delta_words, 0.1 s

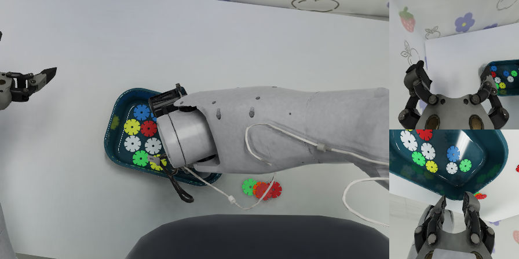R 4 915 119, 0 100 -3, 93 2 36, 40. L -304 802 286, 25 57 78, 95 2 -32, 121. Camera 1020, 0 98 19, 100 0 0

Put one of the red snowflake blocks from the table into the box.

R right 37 near 15 tipaway 1 ccw 3
